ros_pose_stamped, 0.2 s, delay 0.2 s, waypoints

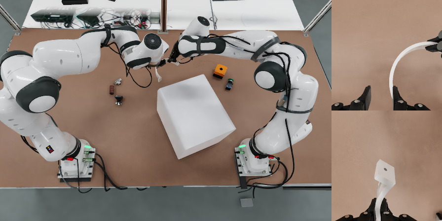R 543 -30 185, 6 42 -90, -99 14 0, 10. L 441 70 250, 36 3 -93, 7 -100 -1, 34. Camera -220 21 1130, 40 -2 -92, -1 -100 2
right_pose: {position: {x: 0.5433, y: -0.0297, z: 0.1850}, orientation: {x: -0.639, y: 0.737, z: 0.145, w: 0.165}}
right_gripper: {position: 0.0101}
left_pose: {position: {x: 0.4415, y: 0.0699, z: 0.2499}, orientation: {x: -0.983, y: -0.034, z: -0.181, w: 0.010}}
left_gripper: {position: 0.0345}

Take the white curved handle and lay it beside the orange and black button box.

right_pose: {position: {x: 0.5583, y: -0.0880, z: 0.1819}, orientation: {x: -0.691, y: 0.689, z: 0.155, w: 0.154}}
right_gripper: {position: 0.0000}
left_pose: {position: {x: 0.4096, y: 0.1025, z: 0.2934}, orientation: {x: -0.985, y: -0.029, z: -0.171, w: 0.007}}
left_gripper: {position: 0.0346}
